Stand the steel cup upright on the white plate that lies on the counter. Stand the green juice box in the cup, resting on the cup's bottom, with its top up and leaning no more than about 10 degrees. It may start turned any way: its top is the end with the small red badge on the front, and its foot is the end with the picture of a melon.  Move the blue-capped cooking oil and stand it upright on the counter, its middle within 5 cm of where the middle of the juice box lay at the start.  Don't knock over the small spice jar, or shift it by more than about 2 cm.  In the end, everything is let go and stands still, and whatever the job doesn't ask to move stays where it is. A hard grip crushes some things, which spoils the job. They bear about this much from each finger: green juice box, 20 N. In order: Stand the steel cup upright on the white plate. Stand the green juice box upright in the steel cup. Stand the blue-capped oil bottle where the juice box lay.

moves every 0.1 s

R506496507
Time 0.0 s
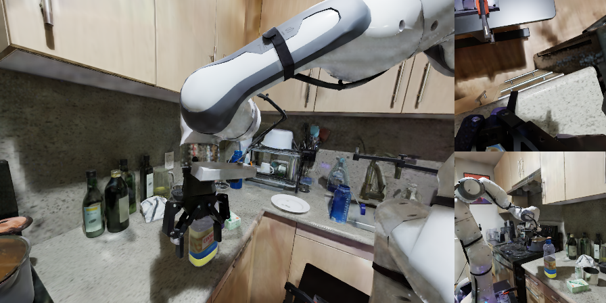C510 R491567320510595471425488435088e591463299

R512493513
R525486528
R537479541501500501500
R547472555502500501500
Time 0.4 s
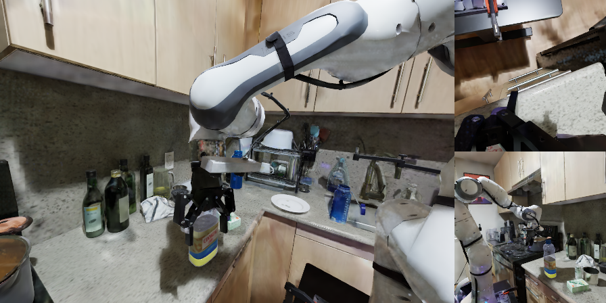C510 R496565328509595471424488436088e594463299

R553468563503500502500
R553468569504500502500
R550469572504500502500
R542473576505500502486
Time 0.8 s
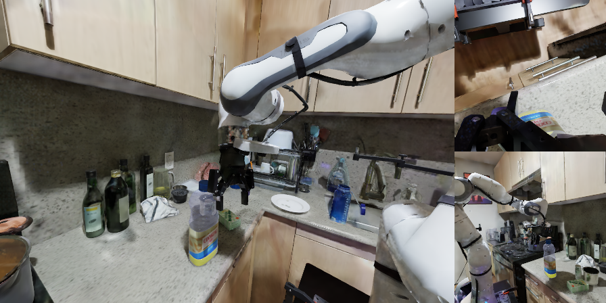C510 R510557350506596474423488437087e600464296

R534476580505500502486
R524482584505500502477
R516487587505500501487
R505497591505500501478
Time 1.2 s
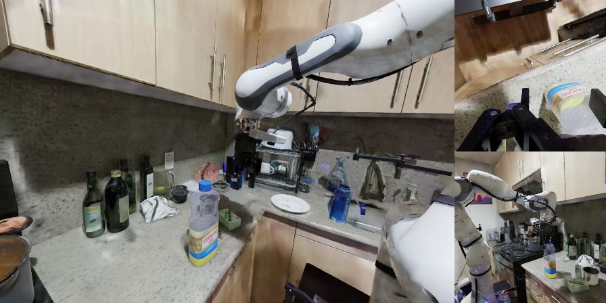C510 R519552373501598480422488439064e598463300

R496504595505500501486
R487514597506500501479
R481519597506500501485
R475526595506500501490
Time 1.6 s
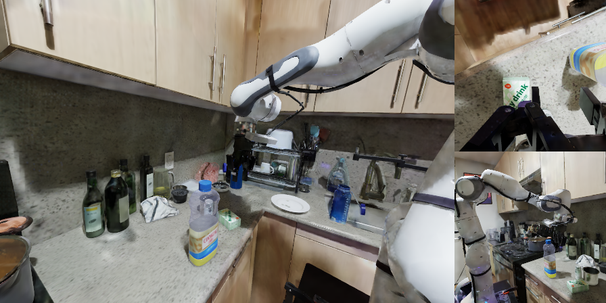C510 R516555399497599486421489440044e586463312

R470530592505501501495
R465535588504501502500
R462539585503501503500
R460543581503500503500
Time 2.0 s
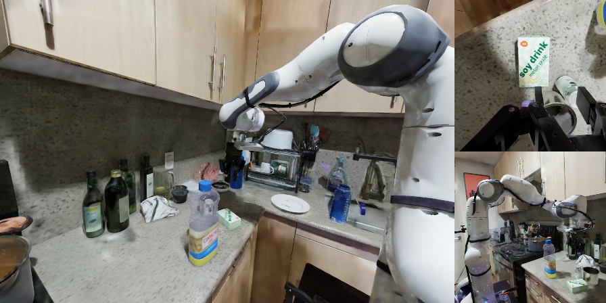C510 R508566422495600492420491441041e572468328

R459546579502500503500
R462544571
R465541563501499502500
R472531550
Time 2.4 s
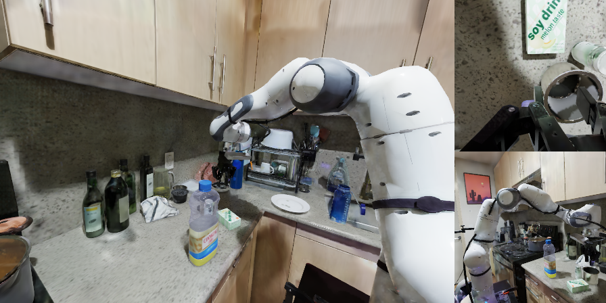C510 R499579440494600494419491441041e559478342

R477522538
R484510525
R489502516
R492498510
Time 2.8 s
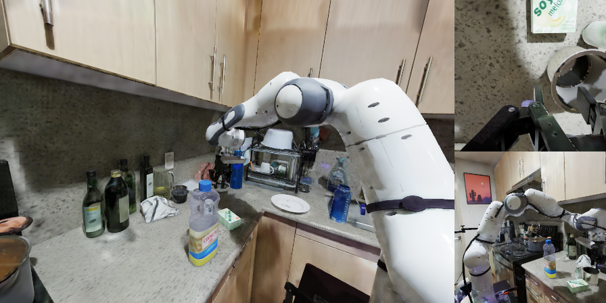C510 R495584446494600495419492441041e554484348

R494497506
R495498504
R497499502
hold
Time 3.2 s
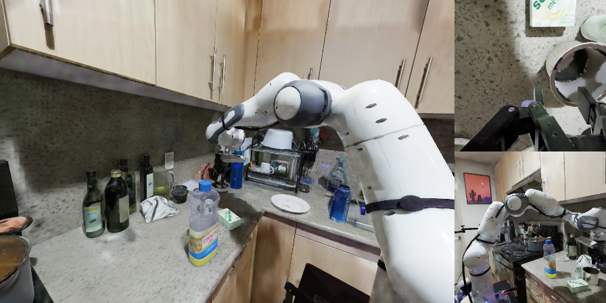C510 R494583448493600495420491441041e554485349

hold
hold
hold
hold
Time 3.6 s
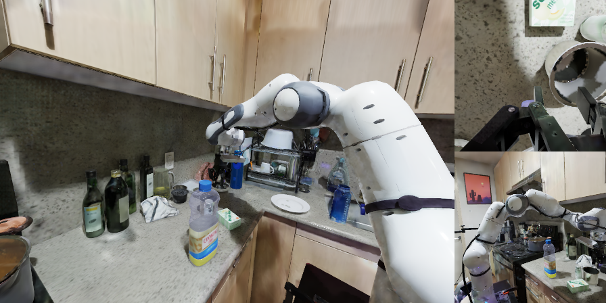C510 R494583448493600494420490440041e554485350

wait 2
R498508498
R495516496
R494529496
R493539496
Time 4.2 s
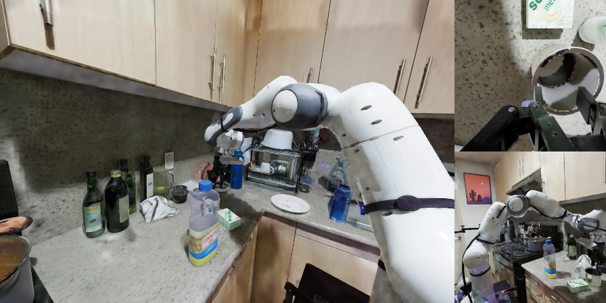C510 R493587447493599492421490440041e553487351

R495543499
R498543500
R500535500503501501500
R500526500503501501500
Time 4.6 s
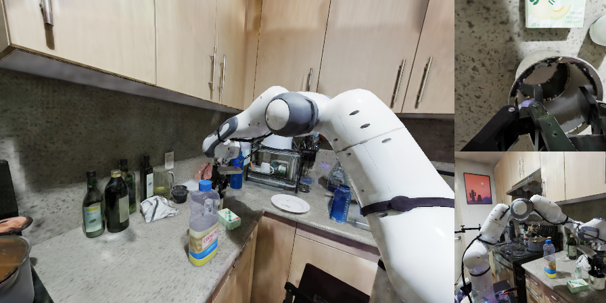C510 R492599447493599492420490441041e550490353

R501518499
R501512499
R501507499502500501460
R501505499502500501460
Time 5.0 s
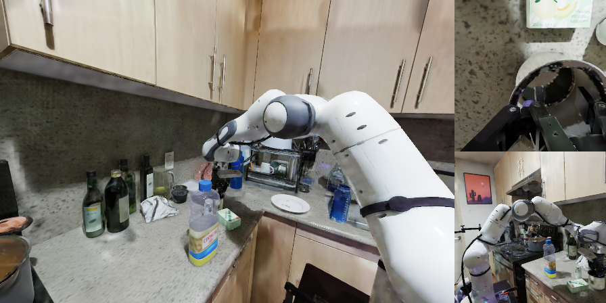C510 R492603447494599492420490441035e549492354

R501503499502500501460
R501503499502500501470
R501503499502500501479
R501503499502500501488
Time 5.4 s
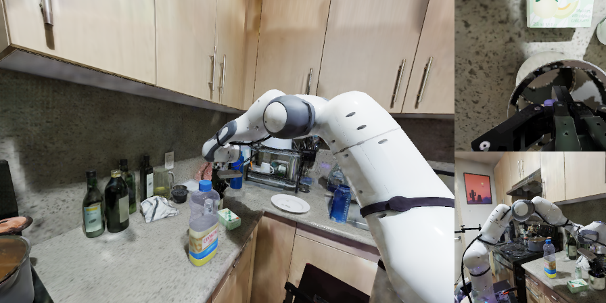C510 R491603447493600493420490441001e549492354

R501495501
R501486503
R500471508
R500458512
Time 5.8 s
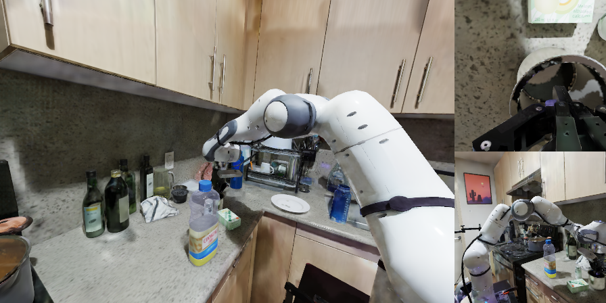C510 R491601448492600495420490441000e550491354

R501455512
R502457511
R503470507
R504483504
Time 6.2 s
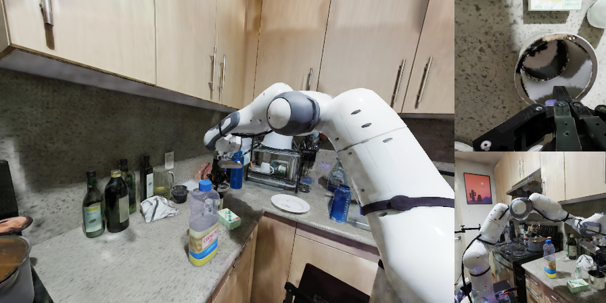C510 R490590452490599495420489441000e552490353

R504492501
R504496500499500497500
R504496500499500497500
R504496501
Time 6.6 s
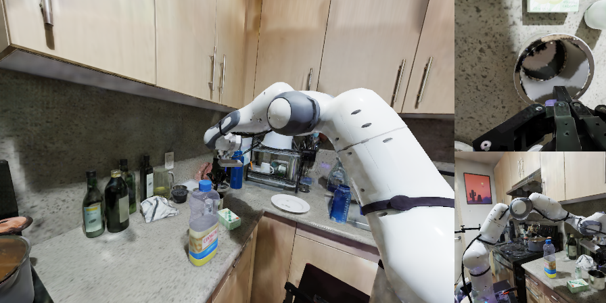C510 R490589451491599494420489440000e552490353

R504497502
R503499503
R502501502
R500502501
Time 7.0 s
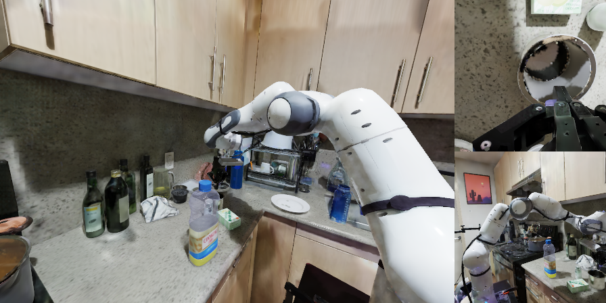C510 R491588451492599494421490440000e552490353

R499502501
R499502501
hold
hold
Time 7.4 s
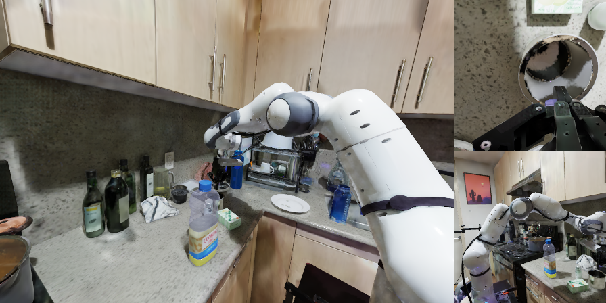C510 R491589452493600494420490441000e551490354

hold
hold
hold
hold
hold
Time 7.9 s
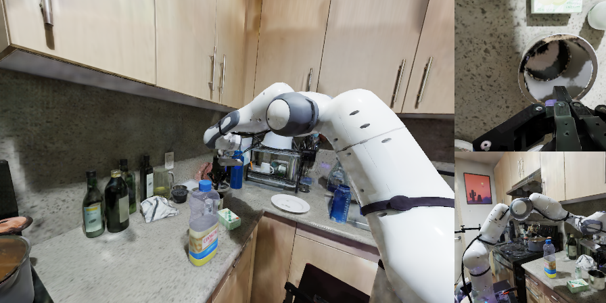C510 R491588452493600494420491441000e551490354

R508499502500500500540
R515499505500500500540
R522502507500500500540
R526505507500499501531
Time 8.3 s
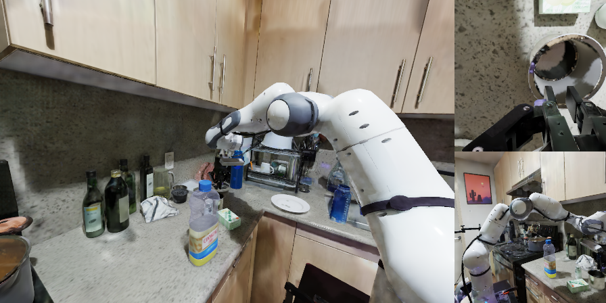C510 R494588453493600495419492442019e552490354

R522515504500498501522
R516524501499498501514
R509531499500497502505
R503534499501497502500
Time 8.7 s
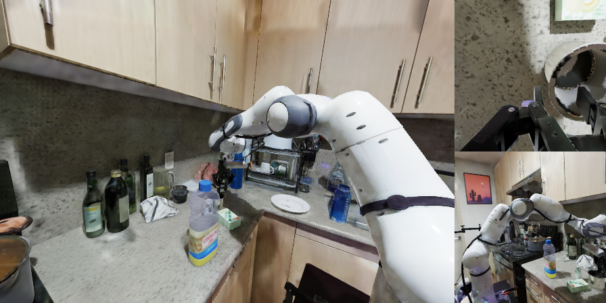C510 R500594455495600494418492443041e552491356

R500531499501497503500
R499526498501498503500
R498519497501498504500
R497514497500498504500
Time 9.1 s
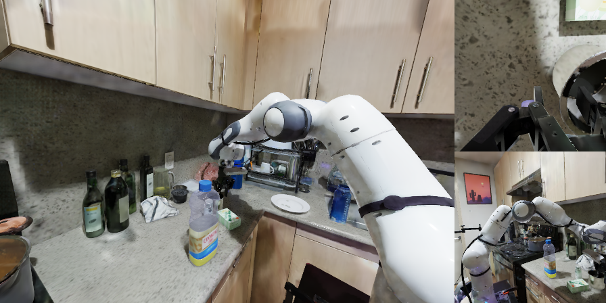C510 R501602456496600494418494442041e551494357

R497508496500498504460
R496505496500498504460
R496503497500498505460
R496502497501498505470
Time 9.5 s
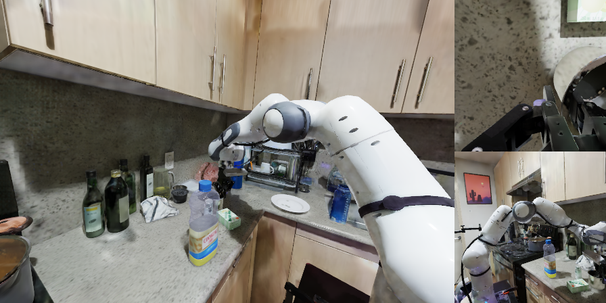C510 R501603455497600494418494442016e551494357

R496503497501498505479
R496503497500498505488
R497495495500498504500
R499487495499499503500
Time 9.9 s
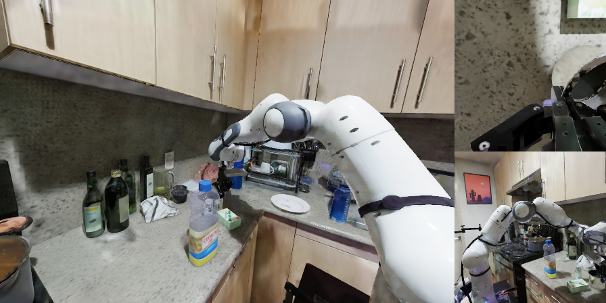C510 R500603456494600495420492441003e551494358

R499473495
R499460495
R500455494
R501454494
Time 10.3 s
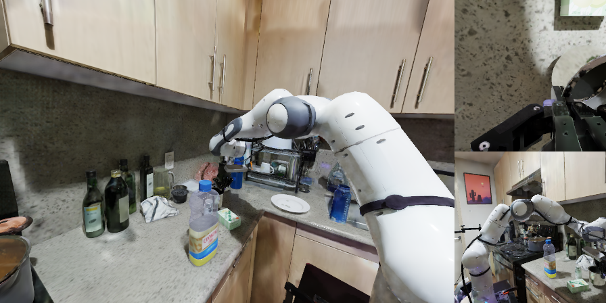C510 R499595456492600495420491441003e553491356

R502467495
R503479496
R503489497
R504494498
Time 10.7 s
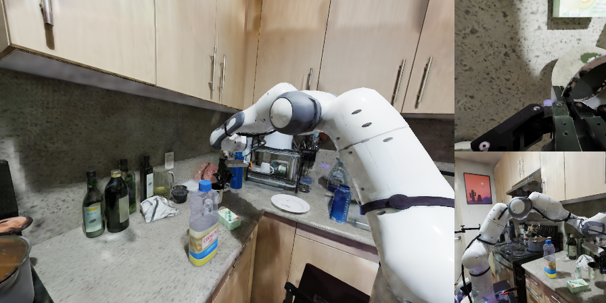C510 R499590455491600495420490440003e554489354

R503494498
R503494498
R503494499
R502494501
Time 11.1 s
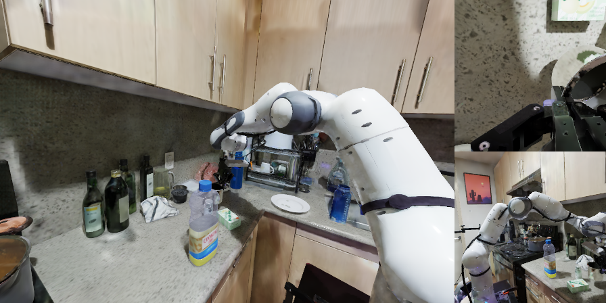C510 R499589454492599494420490440003e554489354

R502495501
R502497501
hold
hold
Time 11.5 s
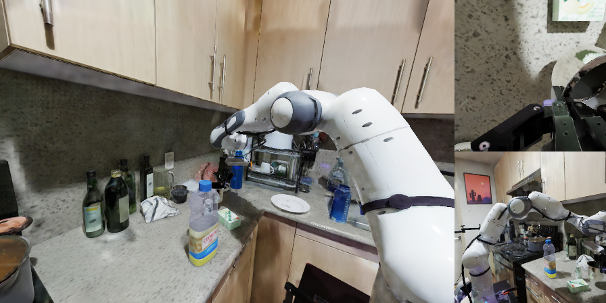C510 R500588455492600494420490440003e554489354

hold
hold
hold
R505496505
R511491510
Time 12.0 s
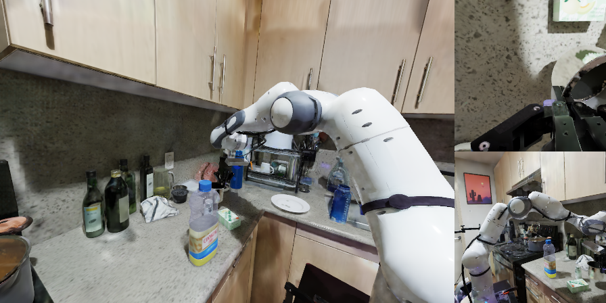C510 R500588455493600494420491441003e555489354

R528486517
R544482522
R562481523
R574482522
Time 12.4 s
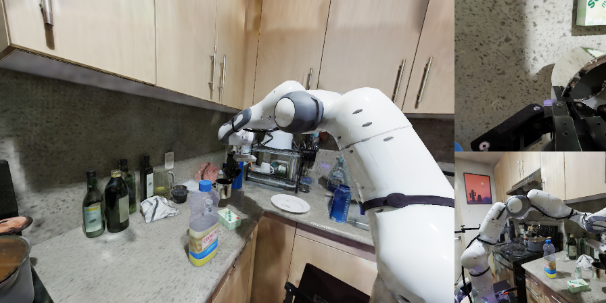C510 R514583461494600494418491443003e559488356

R580485518500497501497
R582489513500497501497
R582494508500497502497
R582497505500497502497
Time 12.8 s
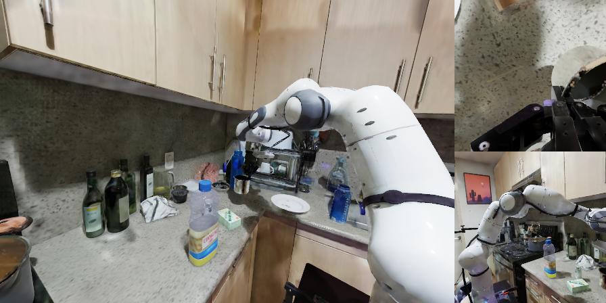C510 R536579468494600494418492444003e566486357

R582500503500496502497
R581502502500496502497
R580505502500497502497
R579507502500497502497
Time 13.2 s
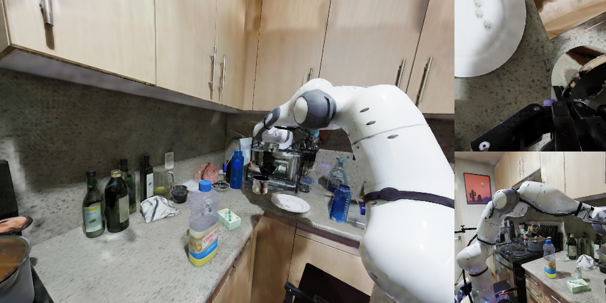C510 R567579471495600494418492444003e575484358

R578510503500497503497
R577513505501497503497
R575518508501497503497
R573523511501497504497
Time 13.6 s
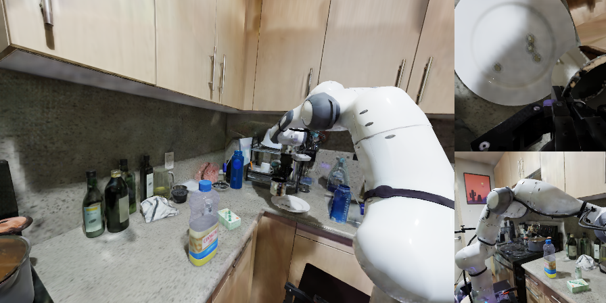C510 R593582471495600493418492444003e582485360

R563526514501497504497
R554526518502497503497
R537523519502497503497
R523519519502497503497
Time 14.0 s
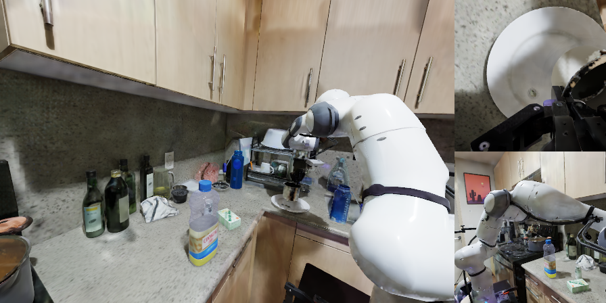C510 R611588472494600493418491444003e587489364

R509513517502497503497
R501508514502497503497
R497504512502497503497
R497503510502497503497
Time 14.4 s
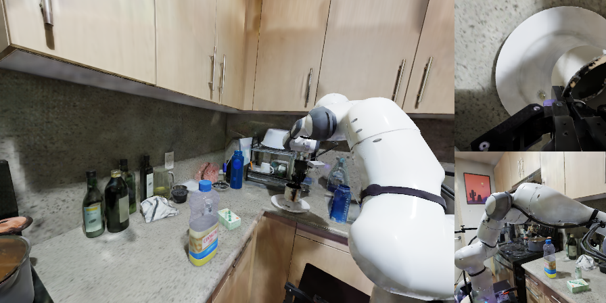C510 R613590474495600493418492443003e588492366

R497503508502497503497
R497504507502497503497
R499504506501498502497
R500503505
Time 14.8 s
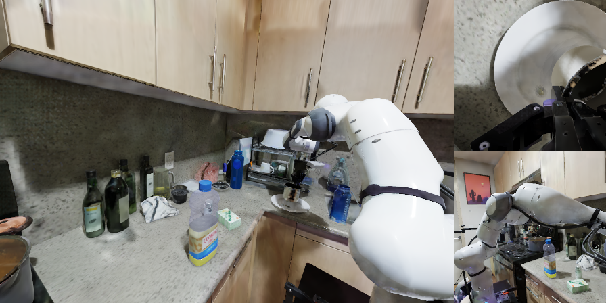C510 R612590475493600494419490441003e588492367

R501502503
hold
hold
hold
